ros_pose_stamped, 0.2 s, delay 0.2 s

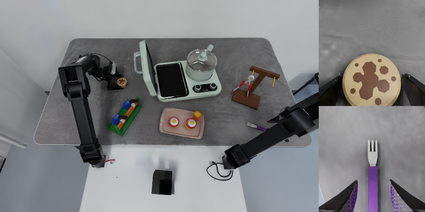R 164 -513 58, 21 51 -83, 92 -40 -1, 39. L 447 250 14, 4 -71 -70, -100 -6 1, 73. Camera -177 5 860, 49 2 -87, 2 -100 -1
right_pose: {position: {x: 0.1640, y: -0.5130, z: 0.0583}, orientation: {x: -0.800, y: -0.525, z: -0.241, w: 0.162}}
right_gripper: {position: 0.0391}
left_pose: {position: {x: 0.4473, y: 0.2499, z: 0.0139}, orientation: {x: 0.674, y: -0.630, z: 0.279, w: 0.266}}
left_gripper: {position: 0.0726}

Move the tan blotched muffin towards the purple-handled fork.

right_pose: {position: {x: 0.1639, y: -0.5130, z: 0.0583}, orientation: {x: -0.800, y: -0.525, z: -0.241, w: 0.162}}
right_gripper: {position: 0.0403}
left_pose: {position: {x: 0.4485, y: 0.2510, z: 0.0152}, orientation: {x: 0.674, y: -0.632, z: 0.278, w: 0.261}}
left_gripper: {position: 0.0615}
